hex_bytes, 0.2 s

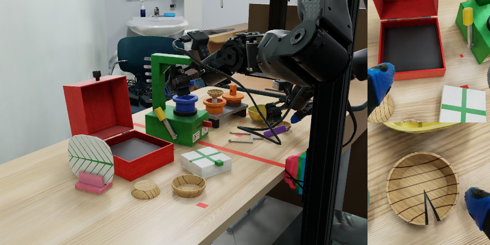R 297 447 1210, -25 82 51, 89 0 45, 83. L -4 251 917, -58 51 64, 74 0 67, 83. Camera 470, 0 34 94, 100 1 0

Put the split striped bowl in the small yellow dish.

7FF8028057FB7F77F33018008008008008008001C5
